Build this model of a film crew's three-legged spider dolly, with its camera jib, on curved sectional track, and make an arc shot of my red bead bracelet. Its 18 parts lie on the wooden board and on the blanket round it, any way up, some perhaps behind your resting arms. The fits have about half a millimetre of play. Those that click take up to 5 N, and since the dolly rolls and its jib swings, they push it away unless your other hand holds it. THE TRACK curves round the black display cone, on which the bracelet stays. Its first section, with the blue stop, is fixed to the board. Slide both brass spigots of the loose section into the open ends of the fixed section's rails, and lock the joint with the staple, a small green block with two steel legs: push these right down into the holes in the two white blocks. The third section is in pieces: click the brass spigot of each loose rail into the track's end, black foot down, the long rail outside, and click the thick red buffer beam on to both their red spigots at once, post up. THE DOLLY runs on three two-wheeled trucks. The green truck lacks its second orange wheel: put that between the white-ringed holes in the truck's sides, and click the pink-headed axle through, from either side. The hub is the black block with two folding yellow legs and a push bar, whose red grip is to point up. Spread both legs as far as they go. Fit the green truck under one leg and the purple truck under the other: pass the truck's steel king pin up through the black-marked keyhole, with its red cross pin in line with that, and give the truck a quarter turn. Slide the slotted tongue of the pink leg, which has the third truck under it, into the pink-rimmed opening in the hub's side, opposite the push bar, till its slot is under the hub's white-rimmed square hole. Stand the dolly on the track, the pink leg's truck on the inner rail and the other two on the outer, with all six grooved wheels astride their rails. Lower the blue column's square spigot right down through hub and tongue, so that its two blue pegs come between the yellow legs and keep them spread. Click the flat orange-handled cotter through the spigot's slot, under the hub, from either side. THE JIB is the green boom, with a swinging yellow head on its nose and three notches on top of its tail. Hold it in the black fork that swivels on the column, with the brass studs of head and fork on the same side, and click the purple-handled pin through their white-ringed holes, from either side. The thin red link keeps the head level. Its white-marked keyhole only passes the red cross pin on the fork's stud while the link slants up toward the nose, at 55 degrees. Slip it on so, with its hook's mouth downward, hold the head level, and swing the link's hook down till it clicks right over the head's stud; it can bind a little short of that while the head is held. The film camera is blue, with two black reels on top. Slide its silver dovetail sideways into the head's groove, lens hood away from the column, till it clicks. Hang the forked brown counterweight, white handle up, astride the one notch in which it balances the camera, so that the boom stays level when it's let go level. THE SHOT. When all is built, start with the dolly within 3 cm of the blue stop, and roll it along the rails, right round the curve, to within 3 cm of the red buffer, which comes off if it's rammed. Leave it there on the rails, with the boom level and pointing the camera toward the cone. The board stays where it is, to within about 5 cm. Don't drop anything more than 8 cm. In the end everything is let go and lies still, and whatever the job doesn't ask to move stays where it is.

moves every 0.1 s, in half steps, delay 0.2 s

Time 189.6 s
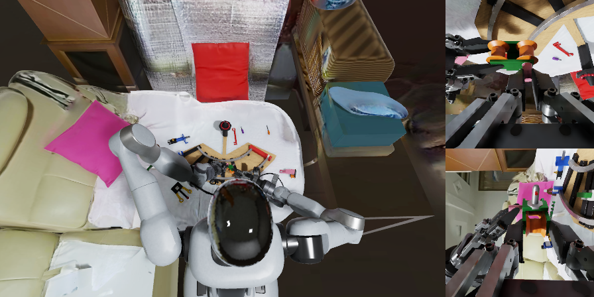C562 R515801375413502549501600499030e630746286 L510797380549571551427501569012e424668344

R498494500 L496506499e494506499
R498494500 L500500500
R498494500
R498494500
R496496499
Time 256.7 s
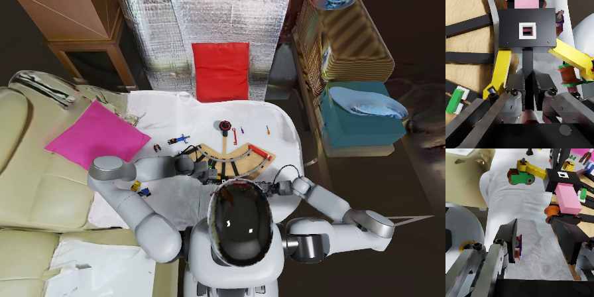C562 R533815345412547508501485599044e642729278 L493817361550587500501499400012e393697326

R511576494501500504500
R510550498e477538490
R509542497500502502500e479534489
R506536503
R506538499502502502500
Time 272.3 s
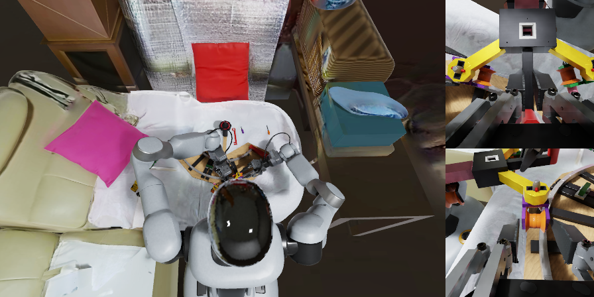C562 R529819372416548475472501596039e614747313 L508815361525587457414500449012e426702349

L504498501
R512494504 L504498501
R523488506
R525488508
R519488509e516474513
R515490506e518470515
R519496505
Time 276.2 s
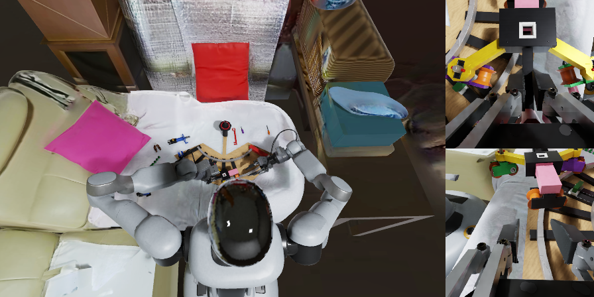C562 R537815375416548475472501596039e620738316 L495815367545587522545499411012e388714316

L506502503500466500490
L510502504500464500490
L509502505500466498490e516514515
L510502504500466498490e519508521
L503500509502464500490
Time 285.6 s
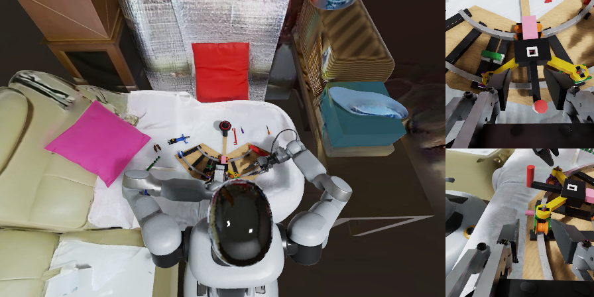C562 R537815375416548475472501596039e620738316 L498812376506572569599504487043e408733327

L475498516534514505500
L475500516534514505500e473514463
L471502518533514507500e472518459
L471502520534514505500
L473502520534514505500
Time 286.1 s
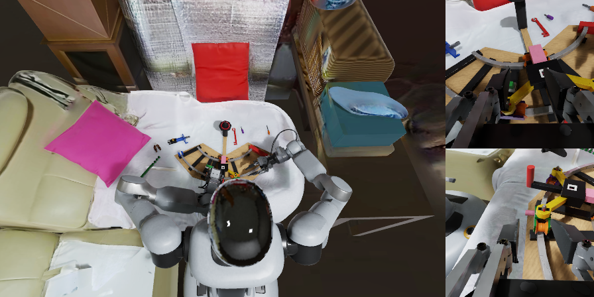C562 R537815375416548475472501596039e620738316 L493809382515547587596514477043e402734321

L471504520531514509500
L473504520528516512500e480508471
L470504522528518516500e479504468
L468506521525520520500
L472506522523522522500
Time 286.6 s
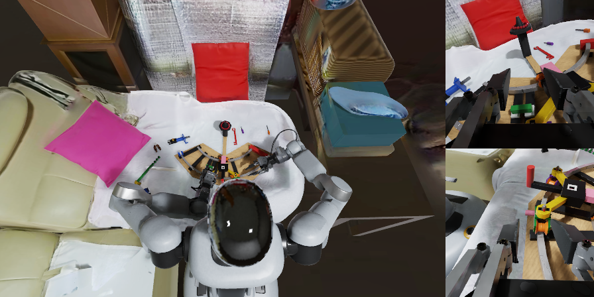C562 R537815375416548475472501596039e620738316 L487808388526521594590529468043e398735315

L472504524523522522500
L474502524525522522500
L472502524525522522500
L472502524525522522500e491494495
L472502524525520522500e493496495
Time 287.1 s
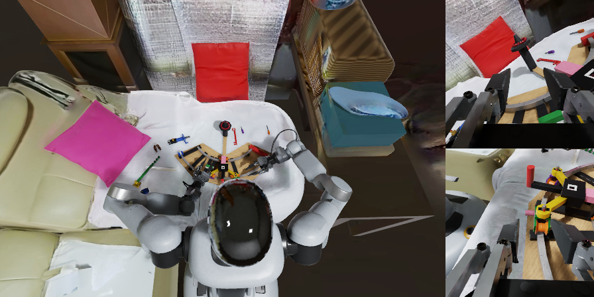C562 R537815375416548475472501596039e620738316 L482807393545506589573555459043e395732314

L470504524525520522500
L474504524525522522500
L472504526525522522500
L474502526525522522500
L474502526525522522500
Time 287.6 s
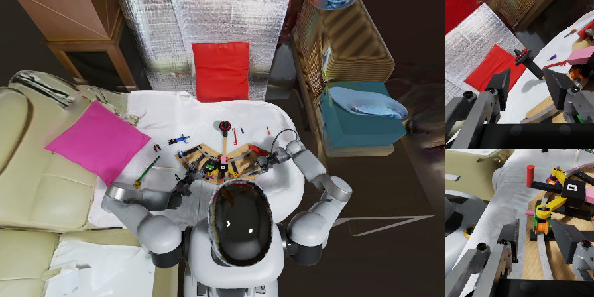C562 R537815375416548475472501596039e620738316 L476807398561497579555573461043e394731315

L474502526525522522500
L474502526525522522500
L472502526525520522500
L472502526525520522500e517512511
L474502524525522522500e519514511
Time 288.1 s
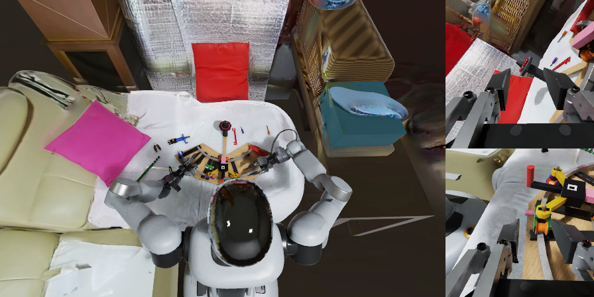C562 R537815375416548475472501596039e620738316 L471806403578494562530591471043e398731319

L471500528525520522500
L473504528522518526500
L474504526522516530500
L474502524519516531500
L476502523519514531500
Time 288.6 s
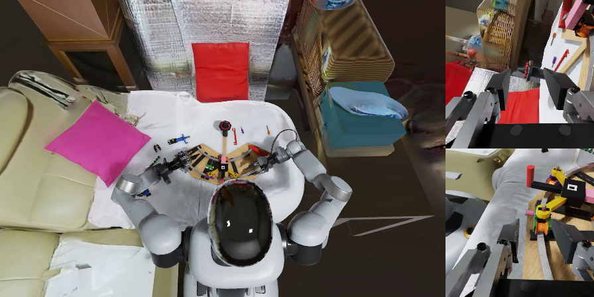C562 R537815375416548475472501596039e620738316 L465807408589502546505599487043e402731324

L480502523519514531500
L481504521517516533500
L481502521519516533500e498480510
L478500523519514531500e497480508
L478498525520512529500
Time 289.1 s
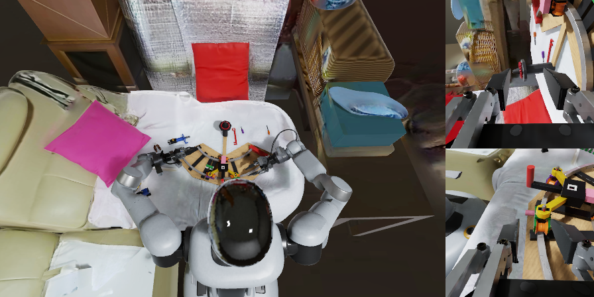C562 R537815375416548475472501596039e620738316 L461808412591520535478597503043e403725328

L476502523519514531500
L479502521517516533500
L481504521517516533500
L492498515511508518500
L492502511510508516500
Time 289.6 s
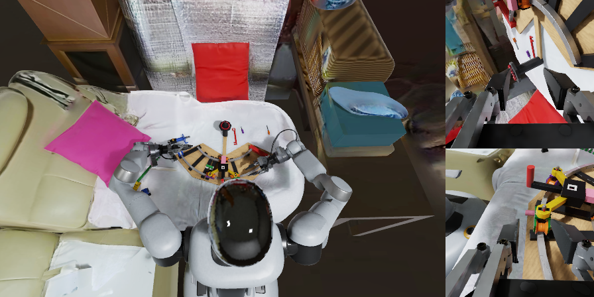C562 R537815375416548475472501596039e620738316 L455808417587540529454586523043e403719331

L489506506509510520500
L488498514511510520500
L496498510506506511500
L497504506505506509500
L495506505506506513500
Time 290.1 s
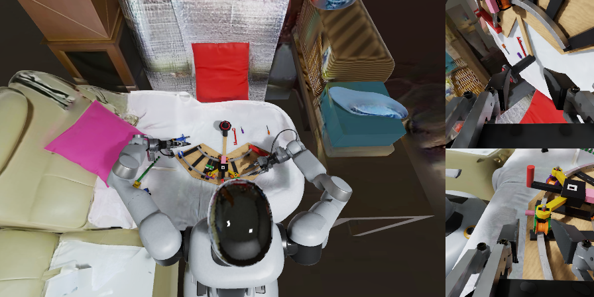C562 R537815375416548475472501596039e620738316 L452808420583549527444577532043e403713333

L490500511510506516500e494488499
L493498509510508514500e494488499
L495500507507506509500
L499500504503502505500
hold
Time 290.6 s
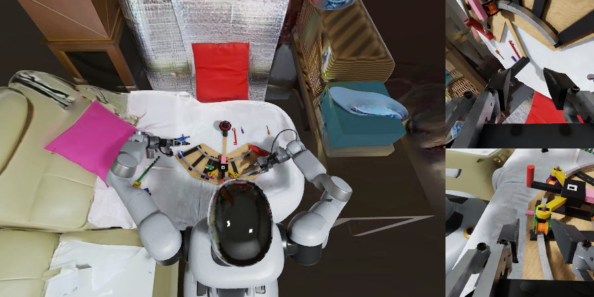C562 R537815375416548475472501596039e620738316 L451809422579556526439568540043e403711333

hold
hold
hold
L491502509508508513500
L481504515514514526500
L482498522517514531500
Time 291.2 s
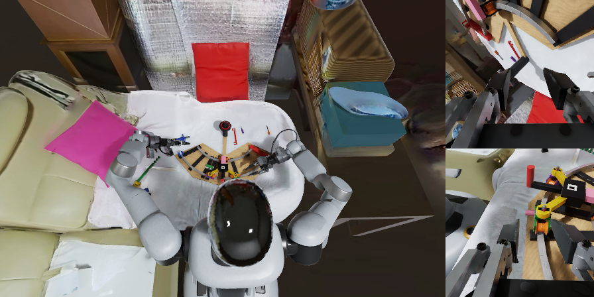C562 R537815375416548475472501596039e620738316 L449810422577559525436564543043e403709334

L487498518517516531500
L488500514518516529500
L485502518518516529500
L487512516515516531500
L487518516517516531500
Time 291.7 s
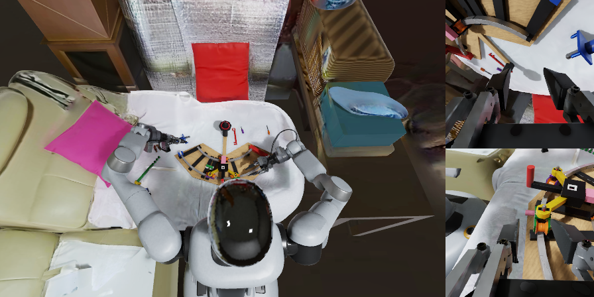C562 R537815375416548475472501596039e620738316 L444810427561574528429536561043e403701336

L488524514518516529500e502488502
L486530514518514529500e502494502
L489528517518512529500
L488530514517514531500
L490530515518516529500
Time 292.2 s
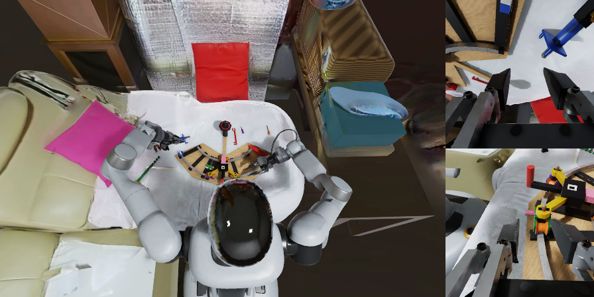C562 R537815375416548475472501596039e620738316 L438817433539585536432500573043e405697338

L488532514518514529500
L486532514517514531500
L490532513517516531500
L488532514517514531500e513512508
L486532514518514529500e511518508
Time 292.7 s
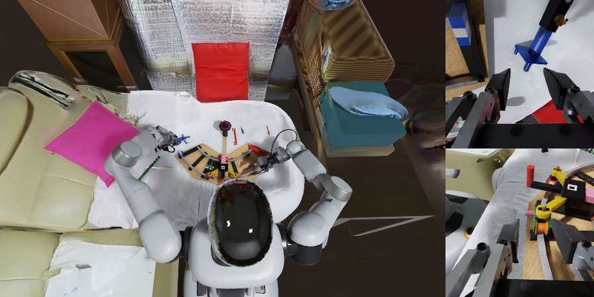C562 R537815375416548475472501596039e620738316 L433824438522586546445472578043e409696340

L497522504510508516500
L497520504508508515500
L488520510511510520500
L491526505509508520500
L494518501504504511500
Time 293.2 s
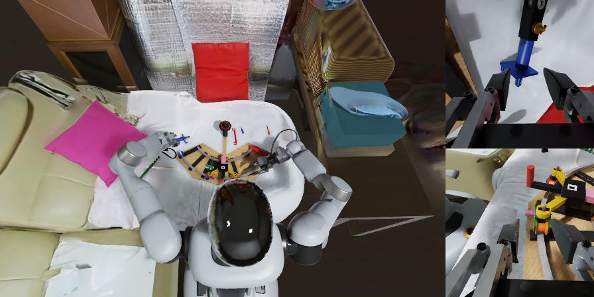C562 R537815375416548475472501596039e620738316 L429829441508582556460451578043e412699342

L500512502505504509500
L495510505507506509500
L498516502504506511500
L496516501504504511500
L497512506507504509500
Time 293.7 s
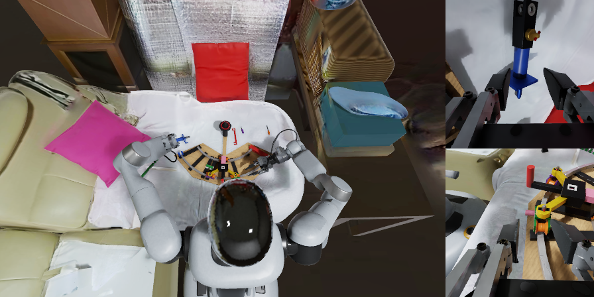C562 R537815375416548475472501596039e620738316 L428832442504580560467445577043e414701343

L493512505505504509500
L494510501503504507500
L500504502
hold
L502504498
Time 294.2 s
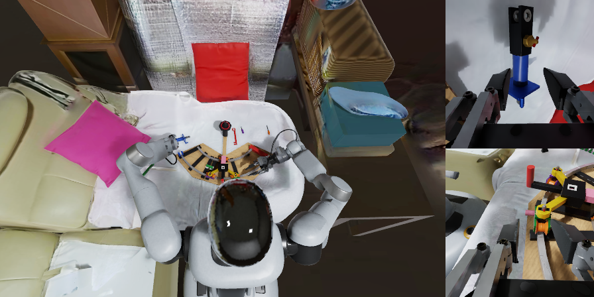C562 R537815375416548475472501596039e620738316 L427834443501578563473440575043e416703344

hold
hold
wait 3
L499516508
L500530514
L500530512500500502500
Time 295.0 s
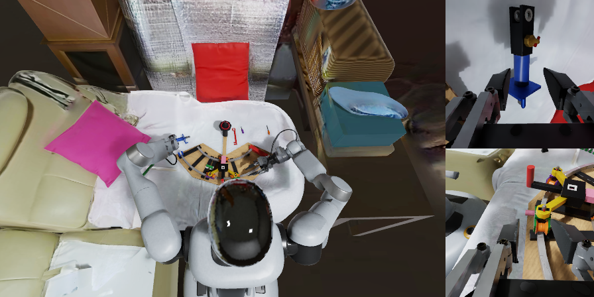C562 R537815375416548475472501596039e620738316 L427836444501578563474440575043e417705344

L498520514
L500514516
L500514512
L500510510
L498508510
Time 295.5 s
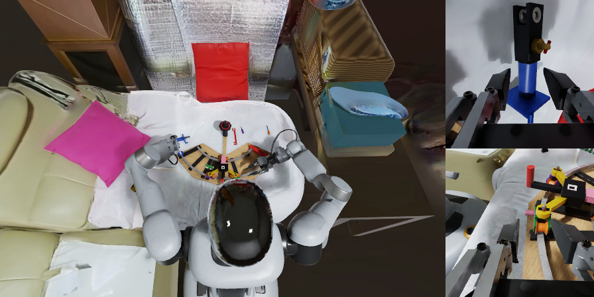C562 R537815375416548475472501596039e620738316 L427841447500578563475439575043e421711345

L501506508
L501506506
L501508506
L501508508
L501502506500500500460
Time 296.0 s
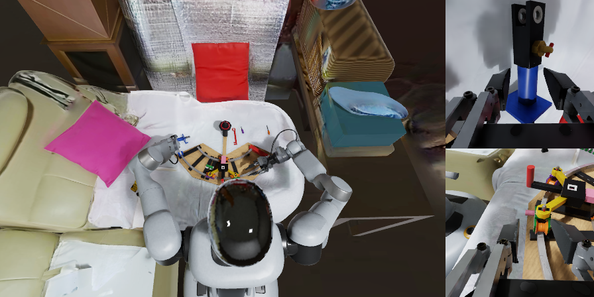C562 R537815375416548475472501596039e620738316 L427843448500578563475439575043e423714345

L502500502500500500460
L502500498500498498468
L500500500500498498477
L500500500500500500477
L500500500500500500477
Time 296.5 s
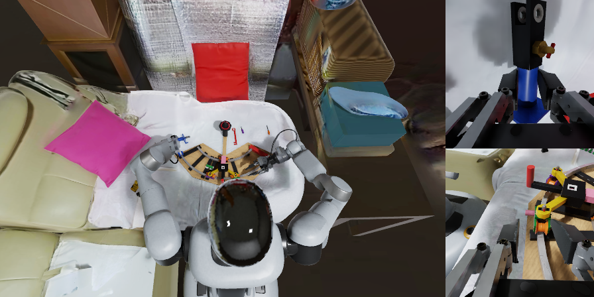C562 R537815375416548475472501596039e620738316 L427844449500578563474439575024e423714345

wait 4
L500478500
L500456500
L499438504
L501438504
L504464501
L502488500
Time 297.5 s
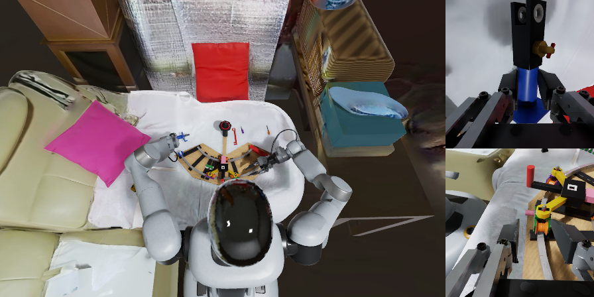C562 R537815375416548475472501596039e620738316 L427834449500578563474439575024e421708345

hold
L498498502
L498498502
L498498502
L498498502
L498498502
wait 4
R491474505493514495500 L509490493492494485490
R482446509485530490500 L521480485486488472490
R475428504485532490500 L522470487487486468490
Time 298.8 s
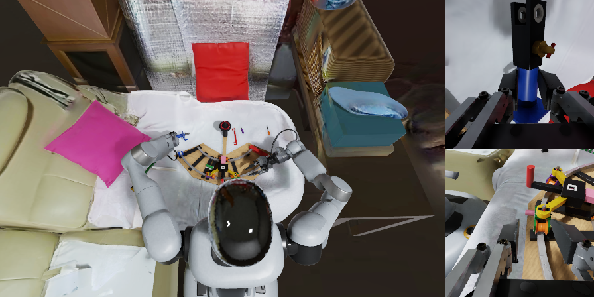C562 R537814376416549478477505597039e622737315 L428833447502580561471443577024e418704345

R470426499485530490500 L531474485485488465490
R468432499485530490500 L531478481483488465490
R471436502485530490500 L526474486485486467490
R471440502485530490500 L526472488487486468490
R471440504485530490500 L528474486485486465490
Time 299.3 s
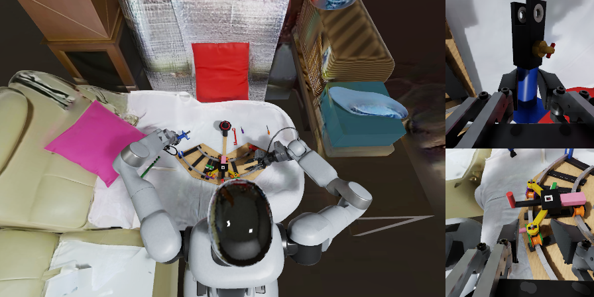C562 R532798378418557496510521597039e633729306 L434827443520584550447466578024e412701342

R471440502485530490500 L527474484485486465490
R471442502485530490500 L524476486485486467490
R473444504485530490500 L525478482483488467490e478520482
R473446504487530490500 L527478484485488465490e479522481
R475448504487530490500e521386546 L524476486485484465490
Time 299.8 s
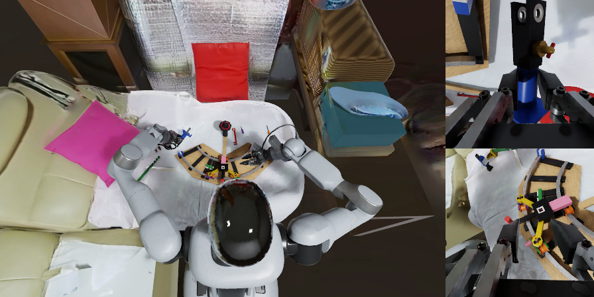C562 R526785381426566511541532585039e637721304 L441821438540582541432496573024e407702338

R482458501484530483500e514372555 L525478482483484467490
R482466499484530483500 L529478482485484469490
R480462499486528486500 L529480482485482469490
R478462499484528485500e481446544 L532482477483482469490
R477460505486530486500 L534482477483482469490
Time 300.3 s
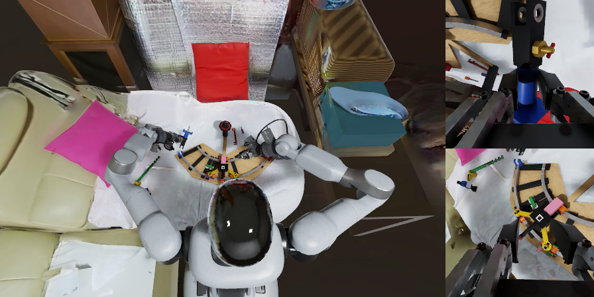C562 R520772384440577522570538560039e637702315 L447815434557573538424529558024e402706334

R475464506486530488500 L536480477483482469490
R475468506486530488500 L536480477483484469490
R474466510488532488500e457450554 L536480477483484467490e480522475
R476466510486532488500e453446555 L534480477483482467490e478524472
R489482504491516493500 L534478477483482467490
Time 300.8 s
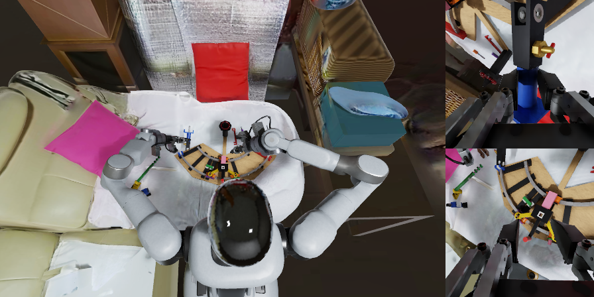C562 R514764386454585526587537533039e631694325 L453810429568563538427555541024e398709329

R497494506 L536478477483482469490
R504502503 L536478479483482469490
L536478477483482467490
L536480475485484469490
L534480475483484469490
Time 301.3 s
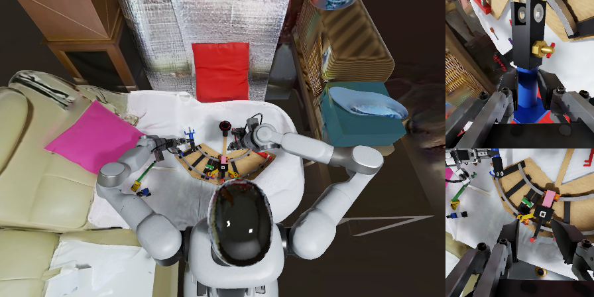C562 R512762386459588525590535525039e627689330 L459805425576549542440578518024e393713323

Re500488500 L534478477483482467490
Re498486500 L534478477483482467490
L536478475483482469490
L538476476483482469490
L540476474482482471490
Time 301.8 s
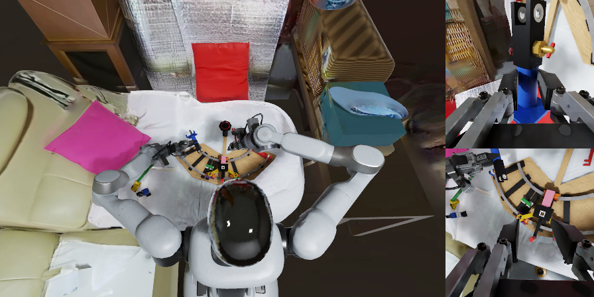C562 R513763386459588525590535525039e627688330 L466800419579534551465593493024e389716316

L539478472480482473490
L541474472480482471490
L543474472480480471490
L543478470480480473490
L543476470480482473490
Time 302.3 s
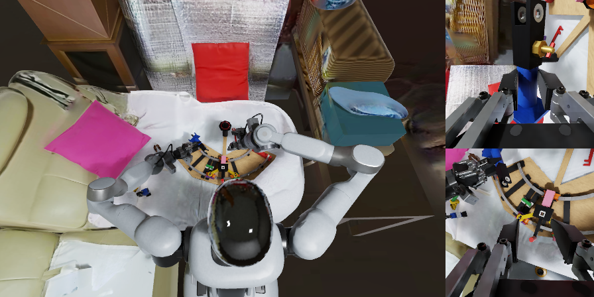C562 R513762386459588525590535525039e626687330 L473796415576526560488596474024e385718310

Re498488502 L541474472478482472490e490514472
Re498486502 L541474472478482472490e490514472
L541472472480480473490
L543474470480480473490
L543474470480480471490
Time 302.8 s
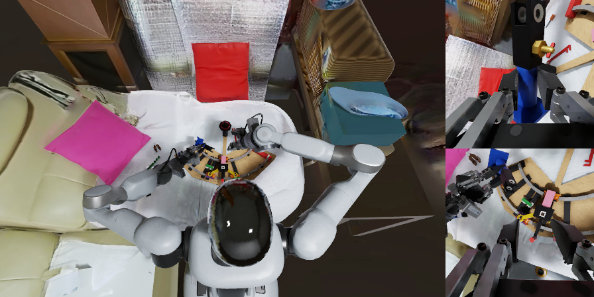C562 R513762386459588525590535525039e626686330 L480792409569522569516588456024e383720304

L541474472480480471490
L537476473482482475490
L532476477485486479490
L527478482487488482490
L522482487490490484490
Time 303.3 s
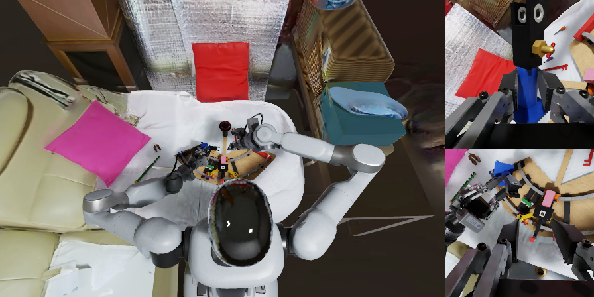C562 R513762386459588525590535525039e626686330 L488788403560521577543573447024e382722301

L520486489494494489490
L518488489493494491490
L516486490494494489490
Re498488502 L518486491496496489490
Re498486502 L515490492495496491490
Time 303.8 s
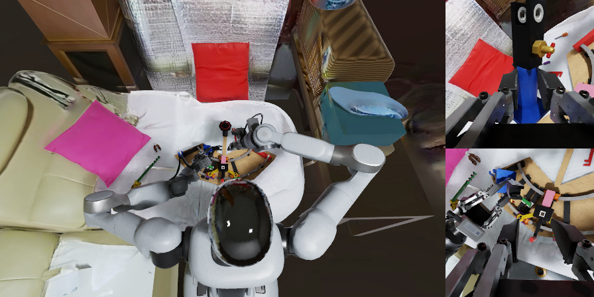C562 R513762386459588525590535525039e626685330 L490786400556522580553564445024e383723301

L513490494495496493490
L511490496
L509492497
L506494499
L506494499
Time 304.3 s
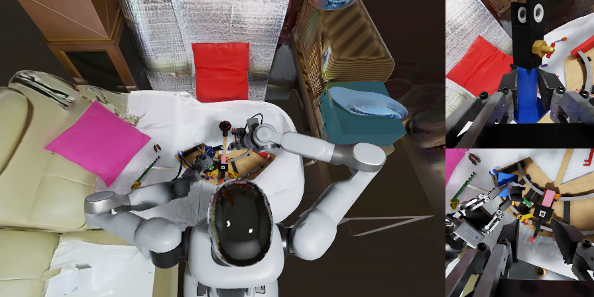C562 R513762386459588525590535525039e626684330 L492785399555522580557561444024e383724301

L506494499
L506494499
L502496500
hold
hold
L516494488490492488490
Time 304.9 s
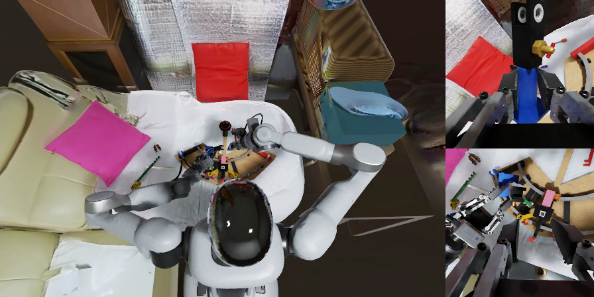C562 R513762386459588525590535525039e626684330 L493785399555522580557560444024e383725301

L530488476479484479490
L548482465476484474490
L546480467476484474490
L541482470479486479490
L537482473483488481490
L530486478486492484490
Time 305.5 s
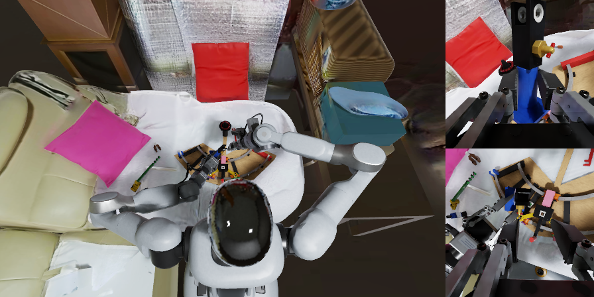C562 R513762386459588525590535525039e626684330 L500782393547529583576535445024e386729302

L516492486493496491490
L512494490493496493490
L512496490491494493490
L516492490493496493490
L514494490493496493490
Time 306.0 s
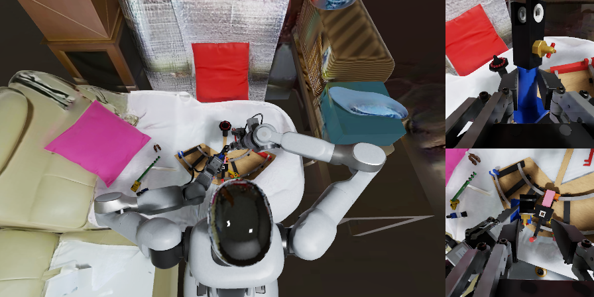C562 R513762386459588525590535525039e626684330 L504780389545532584582523448024e388733302

L511494492495496493490e507516495
L514494490495496493490
L511496492493496495490
L509496493
L504496499
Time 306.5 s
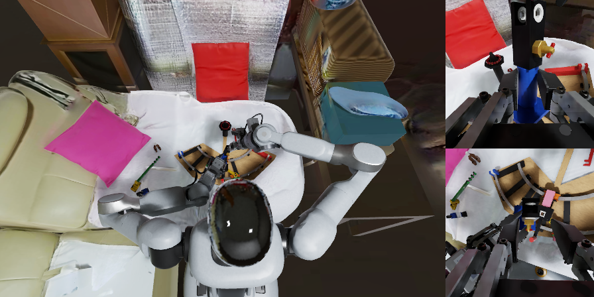C562 R513762386459588525590535525039e626684331 L507779387543535583585515450024e390736303

hold
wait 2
R493512505502502498500
R487522506
R488528502
R493520503
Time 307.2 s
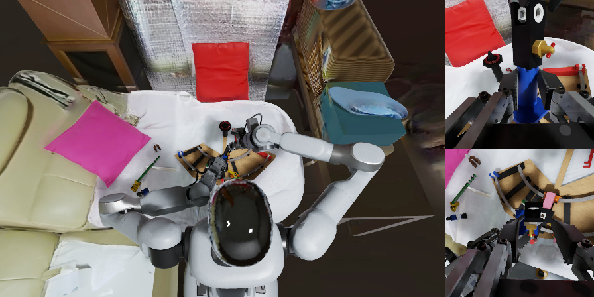C562 R511764387460587527591534525039e625684332 L508779387543535583585514450024e390737303

R495516505
R495514505
R495516503
R495516503
R495516503
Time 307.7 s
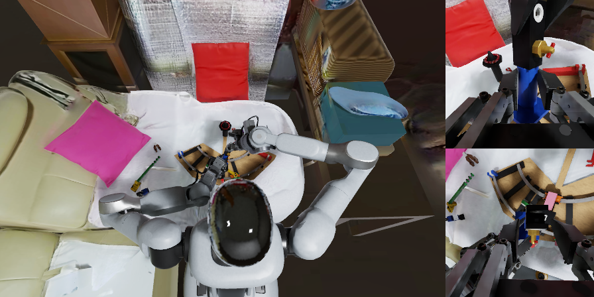C562 R509768388460588527591534525039e623686334 L508779387543535583585514450024e390737303

R495512503
R498508502500500500460
R500504502500500500460
R502502500500500500471
R500502500500500500479
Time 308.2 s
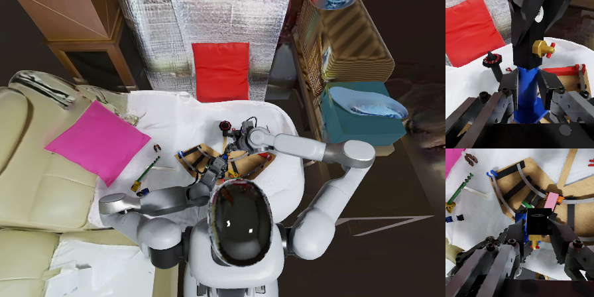C562 R508770388460588527591534525022e622687335 L508779387543535583585514450024e390737303

R500502500500500500479
R500502500500500500479
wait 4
L502500498500500498514
L502500498500500498514
L500498500500500500512
L498504500
R500496502 L498504500
